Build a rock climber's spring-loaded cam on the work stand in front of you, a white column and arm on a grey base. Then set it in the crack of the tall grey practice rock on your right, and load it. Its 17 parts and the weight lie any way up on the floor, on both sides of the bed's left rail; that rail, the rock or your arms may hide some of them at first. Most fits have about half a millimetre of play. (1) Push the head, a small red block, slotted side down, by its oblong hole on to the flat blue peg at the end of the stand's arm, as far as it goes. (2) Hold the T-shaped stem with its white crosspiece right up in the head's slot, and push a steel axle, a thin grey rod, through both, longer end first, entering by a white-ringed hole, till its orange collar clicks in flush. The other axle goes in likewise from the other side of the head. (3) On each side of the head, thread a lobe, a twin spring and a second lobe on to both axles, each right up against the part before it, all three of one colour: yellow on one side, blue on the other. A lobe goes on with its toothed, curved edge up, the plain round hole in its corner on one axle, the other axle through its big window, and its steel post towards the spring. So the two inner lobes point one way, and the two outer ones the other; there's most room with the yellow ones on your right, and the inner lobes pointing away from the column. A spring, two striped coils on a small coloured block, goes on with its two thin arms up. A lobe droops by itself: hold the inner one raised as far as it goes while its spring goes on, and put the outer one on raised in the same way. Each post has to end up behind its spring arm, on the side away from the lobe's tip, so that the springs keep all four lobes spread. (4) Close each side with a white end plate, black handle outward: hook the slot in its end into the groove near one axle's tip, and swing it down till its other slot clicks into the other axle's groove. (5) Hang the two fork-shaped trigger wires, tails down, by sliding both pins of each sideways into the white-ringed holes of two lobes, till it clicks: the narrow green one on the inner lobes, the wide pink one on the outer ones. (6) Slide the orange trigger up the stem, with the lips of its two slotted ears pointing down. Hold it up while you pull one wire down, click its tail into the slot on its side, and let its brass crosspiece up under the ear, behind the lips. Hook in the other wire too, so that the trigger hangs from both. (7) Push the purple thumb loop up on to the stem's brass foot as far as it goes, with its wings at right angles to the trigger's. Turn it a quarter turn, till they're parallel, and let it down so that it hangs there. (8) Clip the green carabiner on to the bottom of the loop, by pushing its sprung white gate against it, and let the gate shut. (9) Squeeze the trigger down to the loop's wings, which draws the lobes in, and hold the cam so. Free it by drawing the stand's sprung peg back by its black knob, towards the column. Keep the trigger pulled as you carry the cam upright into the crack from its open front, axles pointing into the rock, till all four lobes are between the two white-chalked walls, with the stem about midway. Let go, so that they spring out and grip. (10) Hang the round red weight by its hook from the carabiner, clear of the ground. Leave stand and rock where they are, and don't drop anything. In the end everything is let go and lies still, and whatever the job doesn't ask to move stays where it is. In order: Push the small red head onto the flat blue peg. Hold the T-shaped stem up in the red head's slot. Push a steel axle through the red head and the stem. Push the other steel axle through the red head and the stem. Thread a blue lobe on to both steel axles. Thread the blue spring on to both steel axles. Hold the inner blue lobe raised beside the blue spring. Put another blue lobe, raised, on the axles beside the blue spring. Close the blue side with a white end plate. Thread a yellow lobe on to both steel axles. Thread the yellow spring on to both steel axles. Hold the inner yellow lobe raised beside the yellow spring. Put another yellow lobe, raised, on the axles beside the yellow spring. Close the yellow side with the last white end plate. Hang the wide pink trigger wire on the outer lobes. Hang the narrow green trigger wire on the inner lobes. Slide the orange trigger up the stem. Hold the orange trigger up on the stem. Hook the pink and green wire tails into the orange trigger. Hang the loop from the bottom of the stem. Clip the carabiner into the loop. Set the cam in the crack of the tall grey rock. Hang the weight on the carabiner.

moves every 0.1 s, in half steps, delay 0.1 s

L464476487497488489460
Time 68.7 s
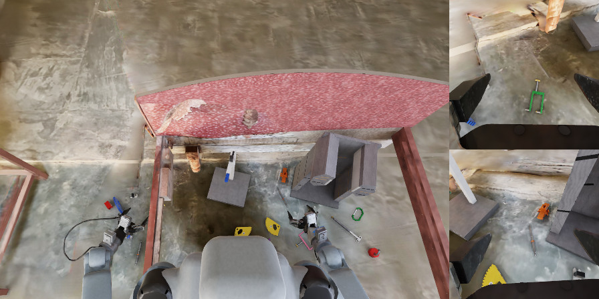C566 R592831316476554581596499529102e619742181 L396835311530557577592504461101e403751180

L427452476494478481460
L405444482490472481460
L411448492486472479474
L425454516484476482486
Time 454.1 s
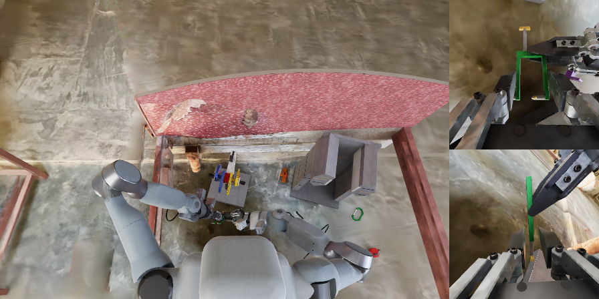C566 R498847308410541513481436574019e623768249 L495843302540592495590460484039e412701311

hold
hold
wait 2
R500500500502500501481
R499500502502500501481
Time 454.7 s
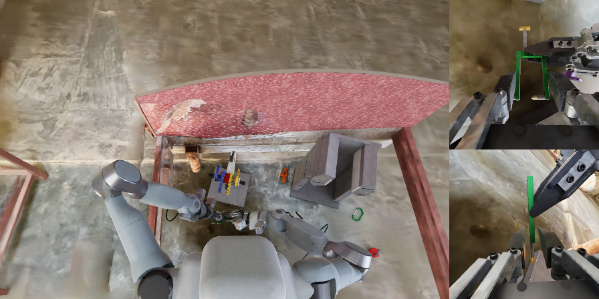C566 R497847308410541512481435574019e623769249 L495843302540592495590460484039e412701311

R500500500500500500488
hold
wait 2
L500500500500500500514
L500500500500500500514
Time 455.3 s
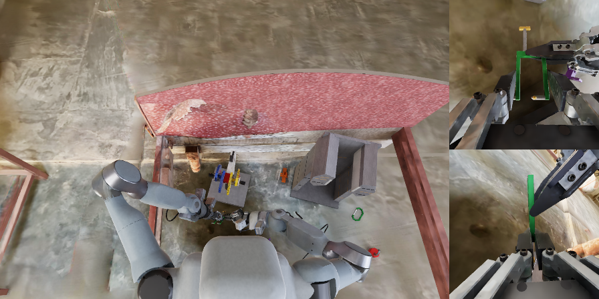C566 R497847308410541513480435573005e623769249 L495843302540592495590460484039e412701311

L500500500500500500512
L500500500500500500505
hold
hold
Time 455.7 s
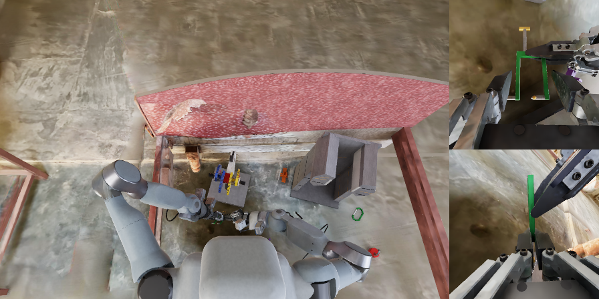C566 R497847308410542513480435573005e623769249 L495843302540592495590460484051e412700311

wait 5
L495486502
L487472502
L482466504
L482466504e464478474
L480454512502502496500e454474463
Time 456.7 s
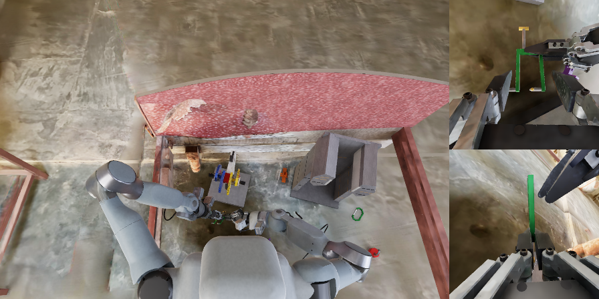C566 R497847308410542513480435573005e623769249 L493838302540592495590460484051e409696308

L484442521507502492500
R502474508490504510496 L478426536510502490500
R508448515479508518496 L475416538510502485500
R514440524475510521496 L471408550514502483500
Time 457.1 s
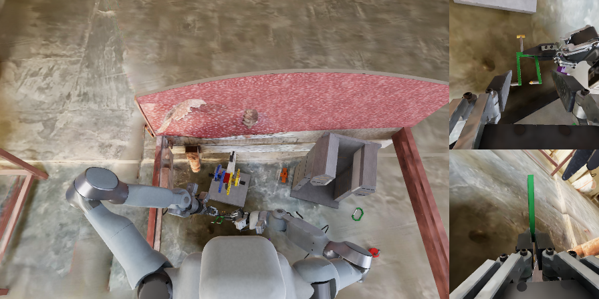C566 R497845308409539512483437576005e623768249 L490828305544590497588456481051e400690301

R513436526475510521496 L470406552516502484500
R513438523475510521496 L470404554516502484500
R513438523475510521496 L471402553515502481500e441484404
R511438522475510521496 L469404554515502481500e447494405
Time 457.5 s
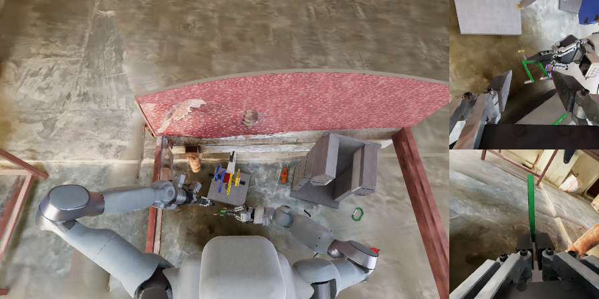C566 R500831313404525513501454589005e626765249 L484806316557582505580446474051e387681281

R511436522477510522496 L467404557516500484500
R512436520477510522496 L467404560516502484500
R512438520475508521496 L468402558517502482500
R513438518475508521496 L466404559517500482500e487486449
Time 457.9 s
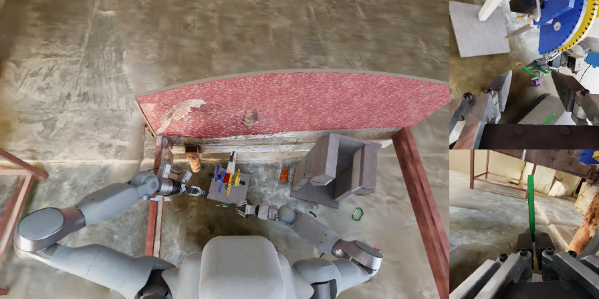C566 R502818317402512518514473595005e629762249 L478787325568573511571439466051e378680265

R512438520475510521496e504498480 L467404557516500484500e498476462
R508454514481508515496e502504476 L475446538510500494500
R502470508488504509496 L486484517
R502480505493502508496 L495502502e519466515
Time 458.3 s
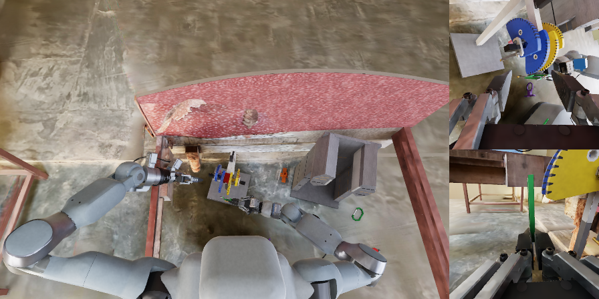C566 R504808321403503522522490597005e630761246 L474772333574565516566436460051e377677258

R503484504494502506496 Le525456521
R503488504495502504496 L495504502
R503488504494502503496 L495504502
R503486504494502503496 Le517474514
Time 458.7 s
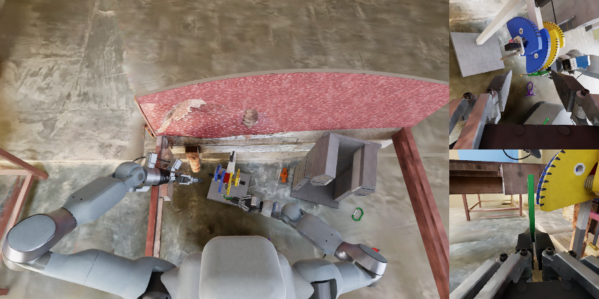C566 R505804322403500524524495597005e630761246 L473773333574566516566436461051e380672260

R502488501495502504496e497506485 Le523466517
R500494500e494510485 L495502502
L496502503
hold
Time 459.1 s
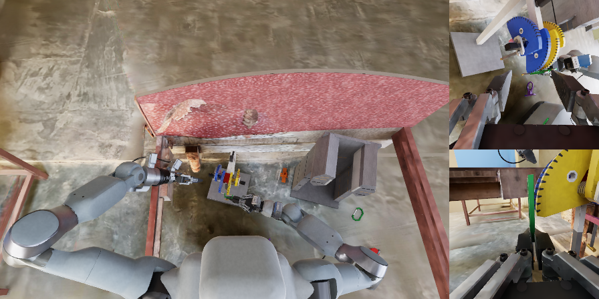C566 R505803322403498526526499597005e630761244 L473773333574566516566436461051e382668262

hold
hold
hold
hold
hold
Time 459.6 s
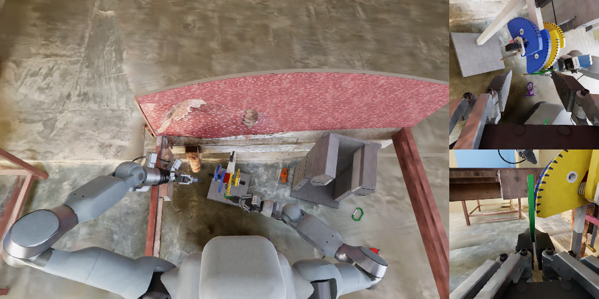C566 R505802322403498525525499597005e630761244 L473773333574566516566436461051e382668262

hold
R502500505
R503500511
R504500514
R506498515
R506498515
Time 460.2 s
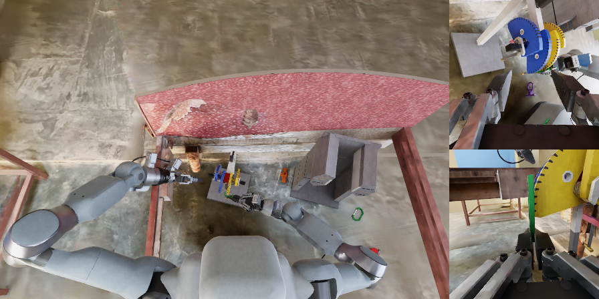C566 R506803323403498525525499597005e629762244 L473773334574566516566436461051e382668262

R504498514
R503500515e491512500
R503500515e489512499
R506500515500500500496
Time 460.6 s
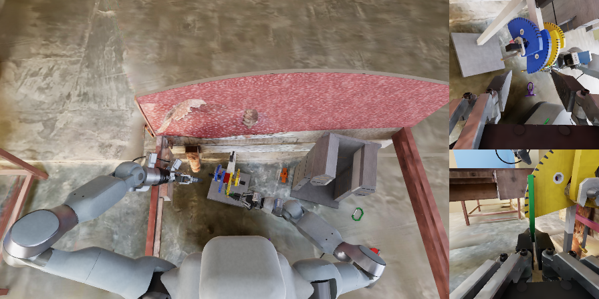C566 R506802326403498525525499597005e629763245 L473773334574566516566436461051e382668262

R505502512
R505500516
R504498514
R504498514
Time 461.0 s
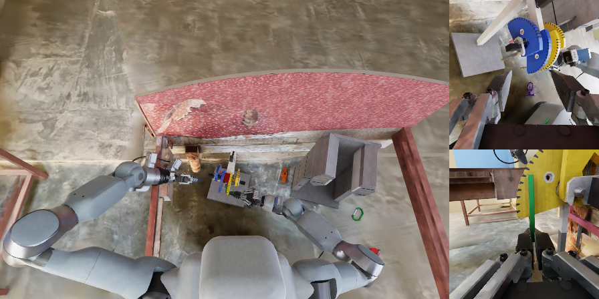C566 R507803328403498525525499597005e628764246 L473773334574566516566436461051e382668262

R503500515
R504500514
R506500515
R505498516e490512501
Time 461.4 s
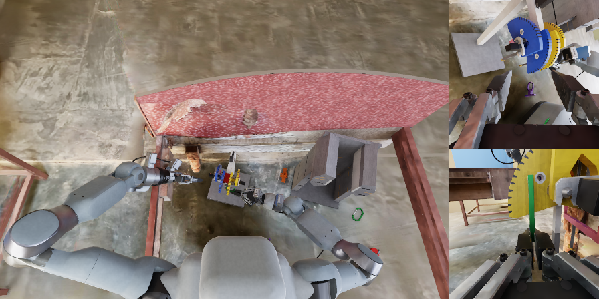C566 R508803330403498525525499597005e627764247 L473773334574566516566436461051e382668262

R503498515e489512499
R502498508
hold
hold
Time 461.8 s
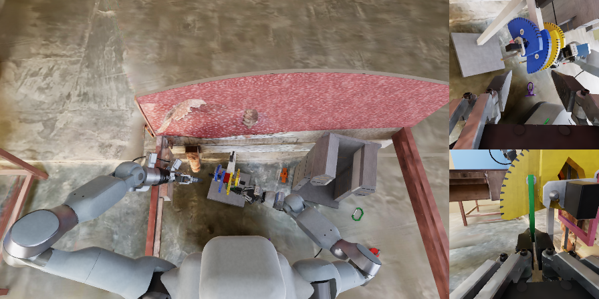C566 R508802332403498525525499597005e626766247 L473773334574566516566436461051e382668262

hold
R496502503500498500496
R494502503
R488500505
R486502504
R485502503
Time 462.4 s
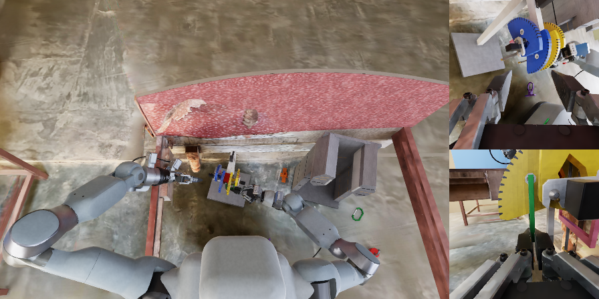C566 R507803333403498524524499597005e625767247 L473773334574566516566436461051e382668262

R485502503
R485500503
R485500503
R490502501
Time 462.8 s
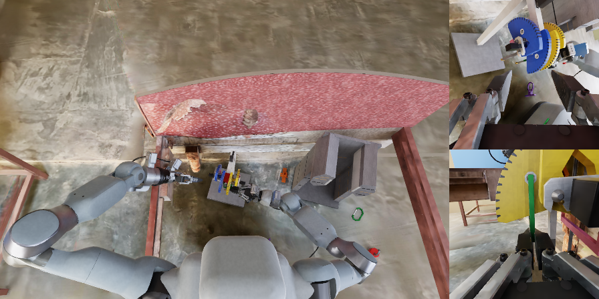C566 R504803334403498524524499597005e624768248 L473773334574566516566436461051e382668262

hold
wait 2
R498500499499498502514
R501500498499498502512
R501500498500500500510
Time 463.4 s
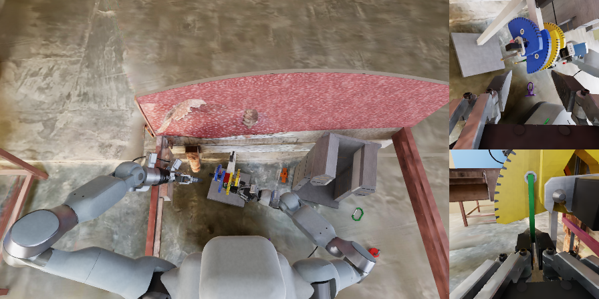C566 R503803334403497524524499597010e623768249 L473773334574566516566436461051e382668262

hold
hold
hold
hold
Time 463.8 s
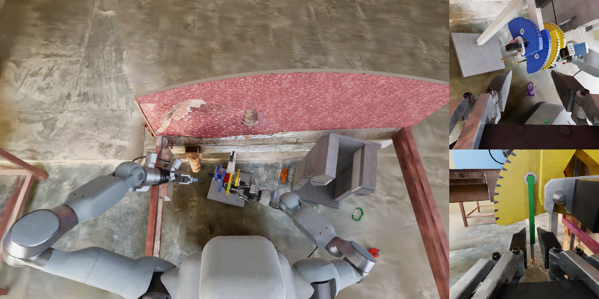C566 R503802334403497524524499597016e623768249 L473773334574566516566436461051e382668262

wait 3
R515502497
R532502492
R539500492
R540498494
R537498495501500498500
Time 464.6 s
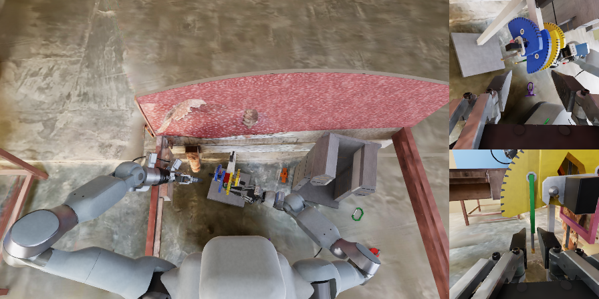C566 R509803332403498524524499597016e626765247 L473773334574566516566436461051e382668262

R537500495503500495500
R533502502508498489500
R530506507512496482500e513484493
R528506515518496476500e513482500
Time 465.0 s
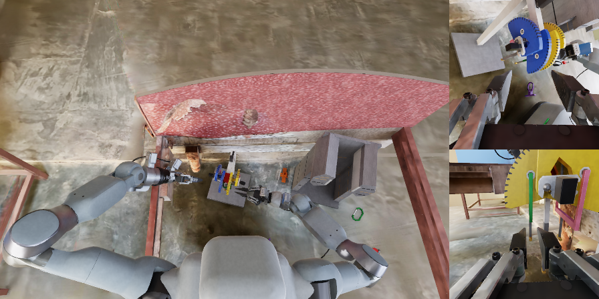C566 R516804331403503522522494597016e630761246 L473773334574566516566436461051e382668262

R526506519520494472500
R526508519522494469500
R525508521522494469500
R527510517522494469500
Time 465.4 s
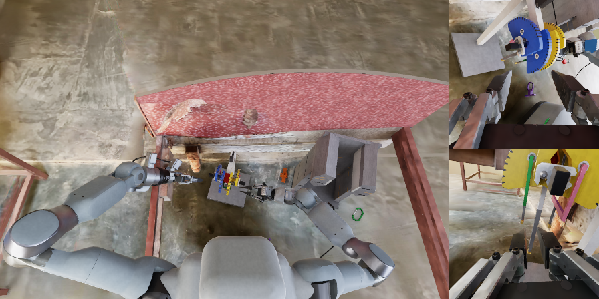C566 R521807333404521520515477596016e633756246 L473773334574566516566436461051e382668262

R527512517522494469500
R528514515521494470500
R530516516521494470500
R533522515520494468500
